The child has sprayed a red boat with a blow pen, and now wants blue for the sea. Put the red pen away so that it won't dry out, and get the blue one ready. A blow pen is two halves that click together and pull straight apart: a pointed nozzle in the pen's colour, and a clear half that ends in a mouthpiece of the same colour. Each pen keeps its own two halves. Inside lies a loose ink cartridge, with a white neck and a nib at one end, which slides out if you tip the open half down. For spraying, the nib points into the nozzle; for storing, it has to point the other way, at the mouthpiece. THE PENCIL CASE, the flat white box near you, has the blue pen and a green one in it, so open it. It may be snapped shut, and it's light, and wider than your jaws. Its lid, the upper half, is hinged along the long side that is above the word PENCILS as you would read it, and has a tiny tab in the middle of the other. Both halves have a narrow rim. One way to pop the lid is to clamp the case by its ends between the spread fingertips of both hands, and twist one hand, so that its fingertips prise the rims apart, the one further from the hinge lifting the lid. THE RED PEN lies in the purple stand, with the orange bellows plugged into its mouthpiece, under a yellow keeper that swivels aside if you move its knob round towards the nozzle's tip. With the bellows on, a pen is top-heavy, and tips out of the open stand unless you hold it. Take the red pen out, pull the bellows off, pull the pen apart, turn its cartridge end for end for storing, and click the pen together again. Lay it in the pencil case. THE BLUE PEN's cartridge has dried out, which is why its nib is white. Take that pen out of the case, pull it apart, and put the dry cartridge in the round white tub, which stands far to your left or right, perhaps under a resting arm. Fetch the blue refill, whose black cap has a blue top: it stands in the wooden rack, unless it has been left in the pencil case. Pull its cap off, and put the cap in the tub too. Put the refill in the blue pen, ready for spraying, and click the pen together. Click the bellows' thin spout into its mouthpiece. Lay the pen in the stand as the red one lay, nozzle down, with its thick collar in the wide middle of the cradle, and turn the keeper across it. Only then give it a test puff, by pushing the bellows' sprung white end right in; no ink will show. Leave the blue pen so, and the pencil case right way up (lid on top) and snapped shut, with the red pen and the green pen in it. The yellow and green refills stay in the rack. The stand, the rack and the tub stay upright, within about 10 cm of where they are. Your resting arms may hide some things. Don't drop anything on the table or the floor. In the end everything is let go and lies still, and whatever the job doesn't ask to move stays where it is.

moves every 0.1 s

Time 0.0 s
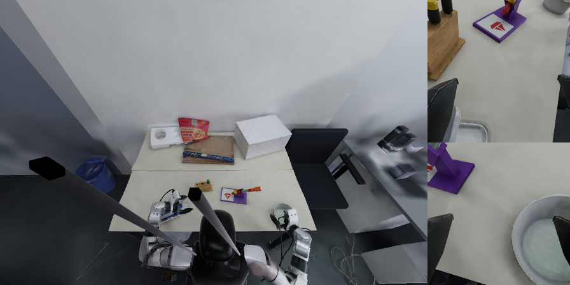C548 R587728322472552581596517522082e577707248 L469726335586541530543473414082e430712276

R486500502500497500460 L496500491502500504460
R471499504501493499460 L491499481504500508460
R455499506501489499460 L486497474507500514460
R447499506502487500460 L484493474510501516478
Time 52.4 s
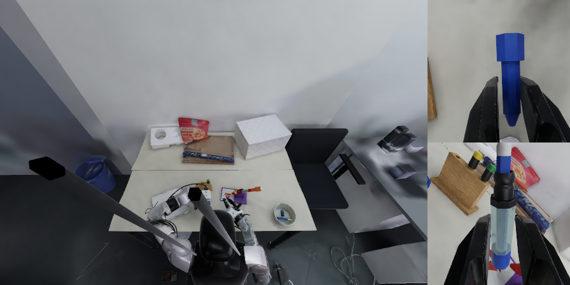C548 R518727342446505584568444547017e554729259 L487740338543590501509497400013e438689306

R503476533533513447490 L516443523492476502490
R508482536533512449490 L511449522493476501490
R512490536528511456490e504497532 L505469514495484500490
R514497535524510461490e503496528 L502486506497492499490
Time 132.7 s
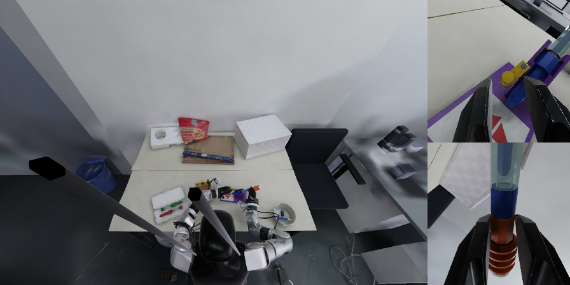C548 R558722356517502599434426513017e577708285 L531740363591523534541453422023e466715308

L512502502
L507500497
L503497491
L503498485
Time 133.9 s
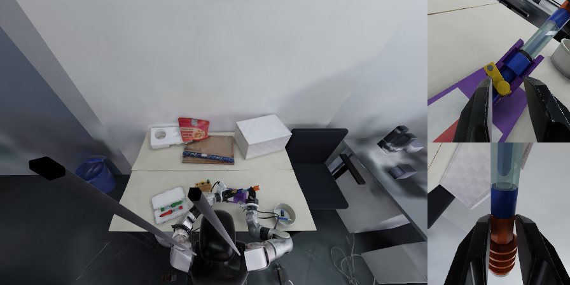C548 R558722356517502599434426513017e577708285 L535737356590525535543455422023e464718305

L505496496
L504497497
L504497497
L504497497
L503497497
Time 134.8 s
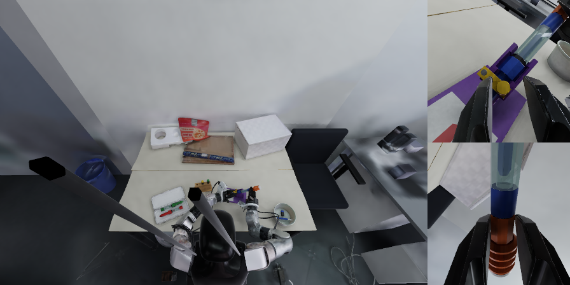C548 R557723356517502599434426513017e577708285 L536736355591524535542454422023e464718305

R502500499501500505526
R505500497502500509526
R505499498502500508521
R504496500502501504500
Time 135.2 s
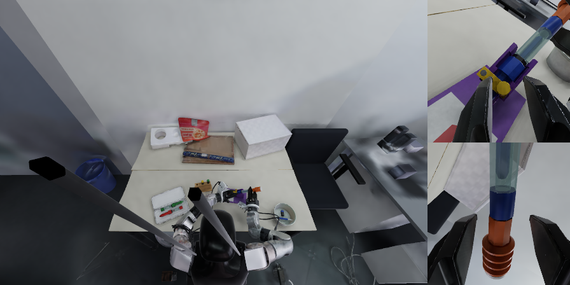C548 R558724356515503599440421512042e578706283 L536736355591524534542454422023e464718305

R518487499496496504500
R533478496490491506500
R531478496487487508500
R516481499489485510500
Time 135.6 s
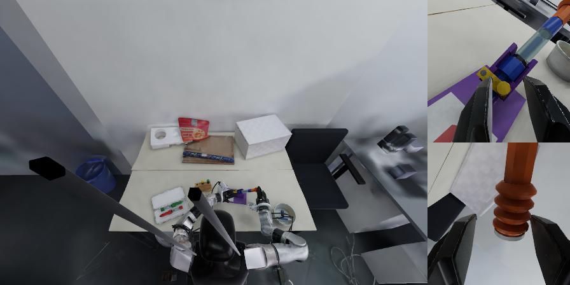C548 R569718353506515599440421516042e585690277 L536736355591524534542454422023e464718305

R512481502491486508500
R515480502492486506500
R511487502495492505500
R506492502498497504500
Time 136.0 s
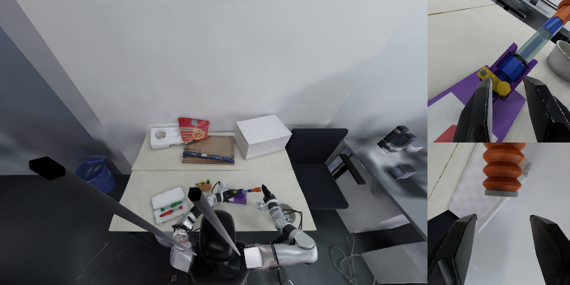C548 R573714353490524597442420514042e585675274 L536736355591524534542454422023e464718305

R503496502
R506495502
R506495503
R506495502501502498500
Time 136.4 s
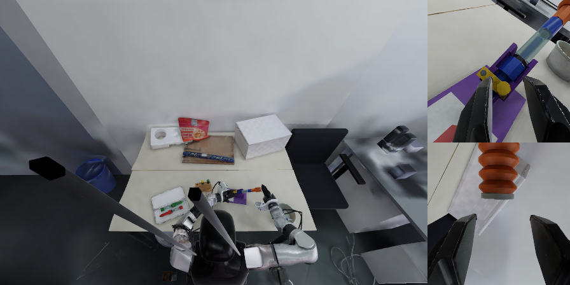C548 R572713353488524596445418514042e584675274 L536736355591524534542454422023e464718305

R505497502
R503498501
R502499501
hold
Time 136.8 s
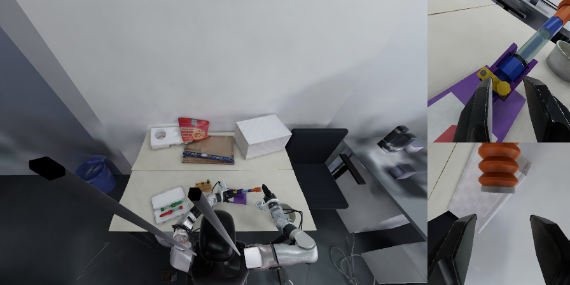C548 R573713354490524597444419514042e584674274 L536736355591524534542454422023e464718305

hold
R498502501500500500465
R496505501500500500465
R495506502501500500478
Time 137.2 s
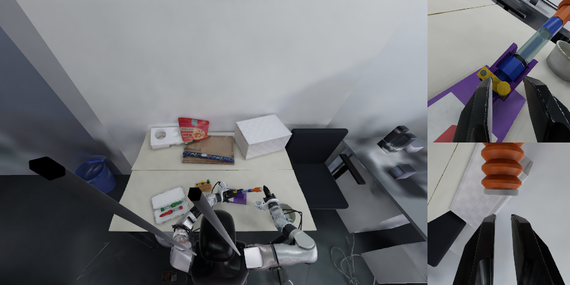C548 R573714354491524597444418515007e585676274 L536736355591524534541454422023e464718305

R493507501
R492507501
R491507501
R488508502
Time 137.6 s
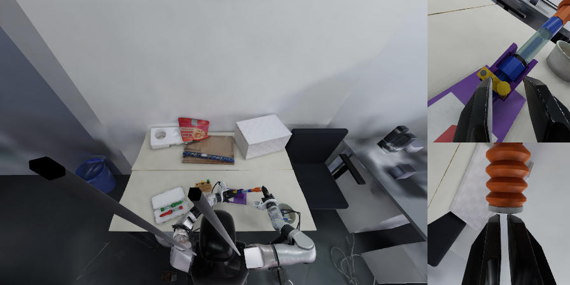C548 R571716355492523597444418515004e585680275 L536736355591524534542454422023e464718305

R486508502
R487508502
R487508501
R488507500499497500500
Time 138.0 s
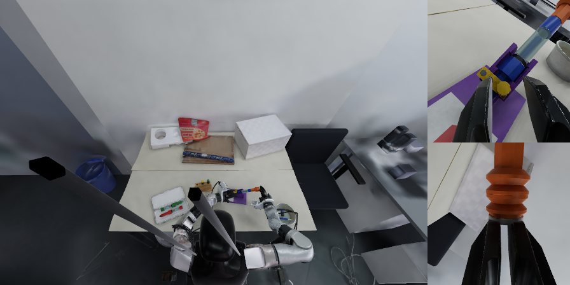C548 R569718356493522597444419515004e586684276 L536736355591524534542454422023e464718305

R491505499499497500500
R492504498498497501500
R492504498498497501500
R492504498498497501500
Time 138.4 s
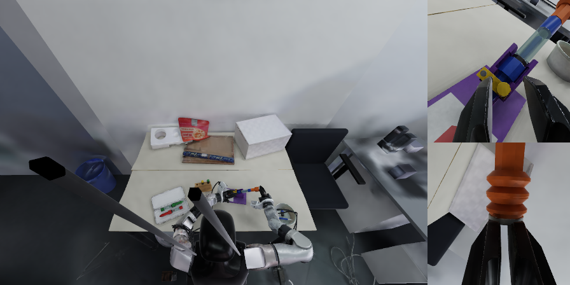C548 R569718356493522597443419515004e586685276 L536736355591524534542454422023e464718305

R493504498
R494503498
R495502498
R496502499
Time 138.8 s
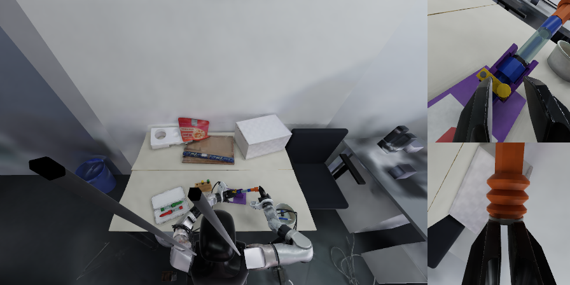C548 R568718356492523597444419515004e586685276 L536736355591524534542454422023e464718305

R497502499
hold
hold
hold
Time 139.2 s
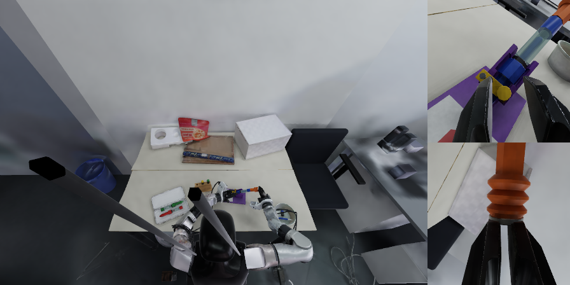C548 R567718356491523597443419514004e586685276 L536736355591524535542454422023e464718305

R505497498 L497500500500500500540
R509493497 L493501502500500500540
R515490497 L476497495500500500540
R517487498 L458495489499499501525
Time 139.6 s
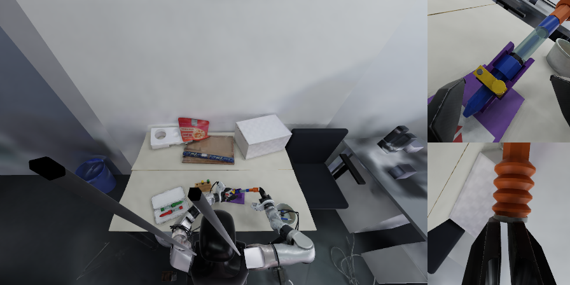C548 R568718354487526596444419515004e585679275 L531736354591524534542454421073e460718304

R521481483502503500500 L450482490498496499512
R524476467503504499500 L453470496497493496500
R513482472500505512500 L445464503495489494500
R504492486497507525500 L437462505494486494500
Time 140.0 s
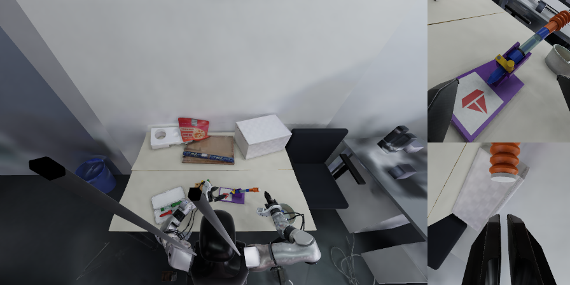C548 R572712345486526596450415516004e581665274 L512727353588524541547450427080e444716297

R500499494493508537500 L429461505493484493500
R501500495491509541500 L426461505493483492500
R500500495489510548500 L421464505493481492500
R498500495488511552500 L418468505493480492500
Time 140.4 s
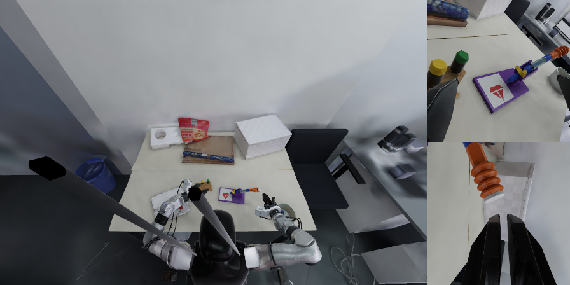C548 R568713343478529593501404530004e580664273 L485716355579522557557441443080e431708288

R495500495487512557500 L417474504493479492500e481483471
R493501495486512560500 L416477504493479491500e487488475
R489501496485512561500 L415487502492478491500
R486502496485511561500 L415493500492477493500
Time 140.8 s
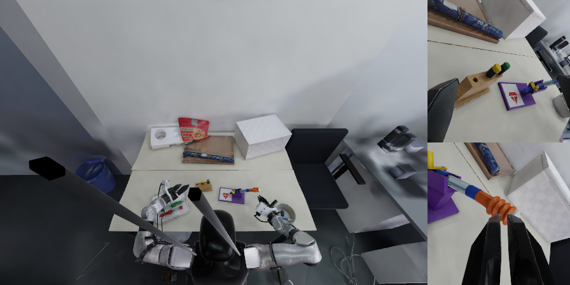C548 R563714340467526591560431541004e582667273 L461711356568522570562431461080e426704279

R479505497484510557500 L419502499493476493500
R474508496483507553500 L422509497493477493500e499501490
R465512496484503543500 L428518495493477493500e502507494
R458515496484499535500 L430528493491478495500
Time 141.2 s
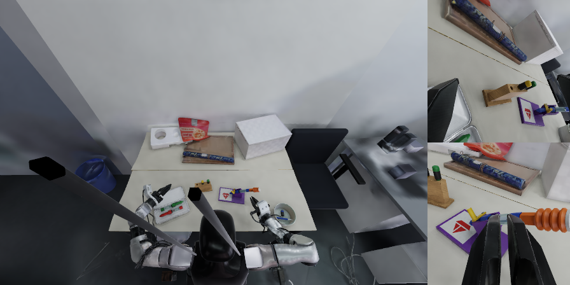C548 R552715339458516589590492544003e585676273 L436714356550522584561423484080e425704275

R446519496486493522500 L437535490491479496500
R439521497488489513500 L440540489490480496500
R432525497491484502500 L448543488491481497500
R427527496493481495500e488550519 L453546487491482497500
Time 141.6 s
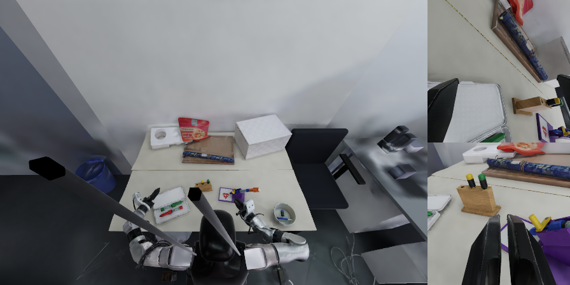C548 R526722338441515579580521556003e584693279 L416728353531527591555417506080e426705276

R424529496495479488500e479550528 L461544486492485498500
R424530497497478483500 L465542486492486499500
R425530499499478480500 L475530488493491500500
R426535498498478479500 L484517490494495501500
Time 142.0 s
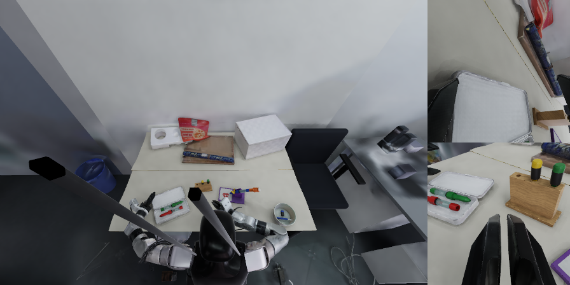C548 R495728338423524559563512577003e572708293 L408739352521530593550415516080e428707280

R430538498498480479500 L490509491495498502500
R432535498498480481500e439513535 L492505493496498503500
R440534500498483483500e439508525 L492503493497498503500
R444530504498485485500 L493502494497498503500
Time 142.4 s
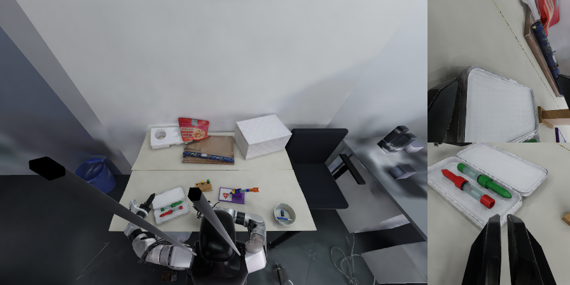C548 R468737336416539538542504590003e550713305 L407740350519533592552417519080e428707280

R451524507499488489500 L495500497
R456524505498490490500 L497499499
R477517506499495493500 L497500499
R493509506500499496500 L498500499
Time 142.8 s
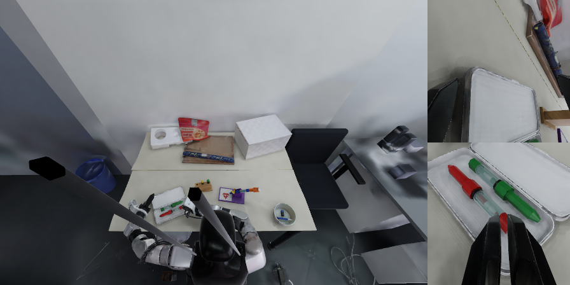C548 R454743337416547528532502595003e534711308 L406740350518534592552417520080e427707279

R501503503 L498500499
hold
hold
hold
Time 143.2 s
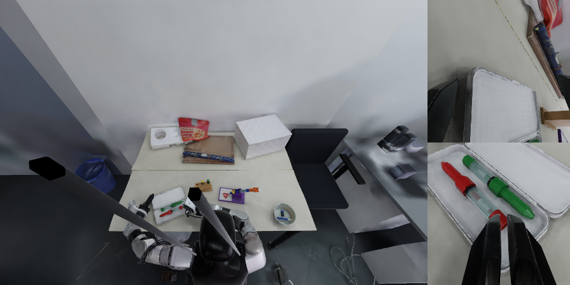C548 R455744338416547528533502594003e534711308 L406740350518534592552417520080e427707279

hold
hold
hold
hold
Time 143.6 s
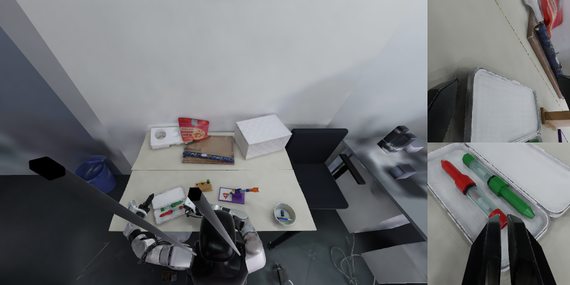C548 R455744338417548528533501594003e534711308 L406740350518534592552417520080e427707279

hold
R490510502 L504505503
R480520505 L507511507500501500500
R485520507 L508515509
R498516508 L508520507498502500500
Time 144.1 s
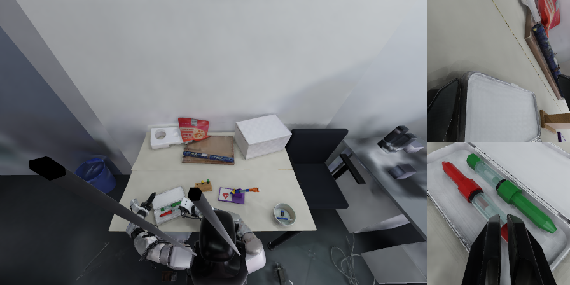C548 R449749338416547527532503595003e525711306 L408742353519532593552416518080e429708282

R504512506 L509516504
R502512500 L510512502497501501500
R502511498 L513509501
R503509498 L513500506
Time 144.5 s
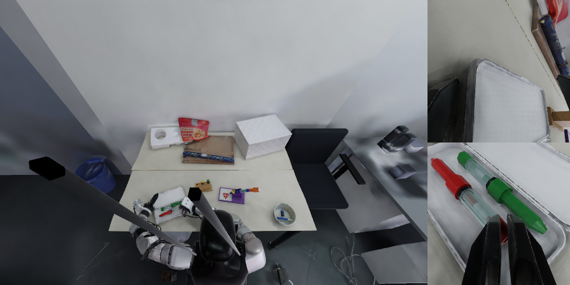C548 R449750340415545528533502594003e524712305 L411746353519535592553418520080e430709282

R504509498499500497500 L508498505
R504509498499500497500 L505498503
R504509498499500497500 L502500502
R504509498499500497500 L502501501
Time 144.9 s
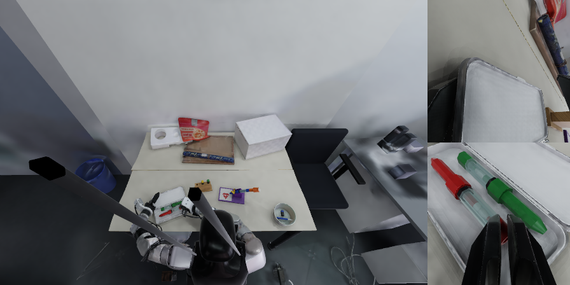C548 R449750340415545528533502594003e524712305 L412745354519535592553418520081e430710281

R504509498499501497500 L502501501
R504509498499501497500 L503501501
R504509497499500497500 L502500501
R504509497499500497500
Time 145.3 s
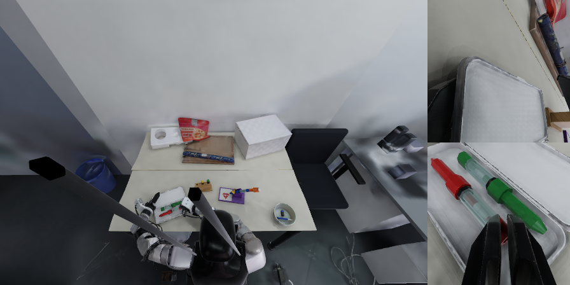C548 R449750340415545529533502594003e524712305 L412746354519534592553417520081e430710281

R503509497499500497500
R504509497499500497500
R504509497499500497500 L503496499503505503500
R504509497499500497500 L505493498506510507500
